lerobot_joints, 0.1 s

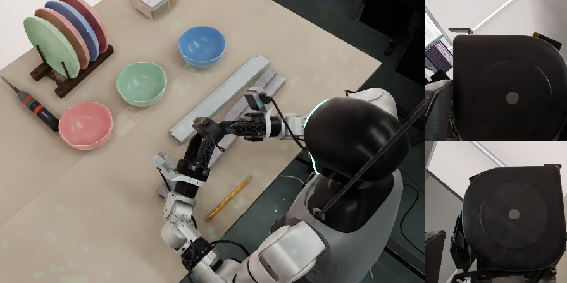R joints -40 -57 61 -19 109 -21 25, 283 -8 165, 51 80 31, 64 -11 -76, 71. L joints -28 25 5 3 -76 49 -45, 297 33 169, 32 -85 41, -65 11 75, 58. Camera -67 399 1026, 35 -37 -86, -73 -68 0
{"right_j1.pos": -40.3, "right_j2.pos": -56.6, "right_j3.pos": 60.9, "right_j4.pos": -18.6, "right_j5.pos": 109.4, "right_j6.pos": -20.5, "right_j7.pos": 25.1, "right_grip.pos": 87, "left_j1.pos": -28.3, "left_j2.pos": 24.6, "left_j3.pos": 5.4, "left_j4.pos": 2.6, "left_j5.pos": -76.5, "left_j6.pos": 49.4, "left_j7.pos": -44.9, "left_grip.pos": 71}

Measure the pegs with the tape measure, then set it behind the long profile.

{"right_j1.pos": -39.6, "right_j2.pos": -52.1, "right_j3.pos": 55.4, "right_j4.pos": -17.1, "right_j5.pos": 106.9, "right_j6.pos": -16.3, "right_j7.pos": 21.1, "right_grip.pos": 88, "left_j1.pos": -28.3, "left_j2.pos": 24.6, "left_j3.pos": 5.4, "left_j4.pos": 2.6, "left_j5.pos": -76.5, "left_j6.pos": 49.4, "left_j7.pos": -44.9, "left_grip.pos": 21}
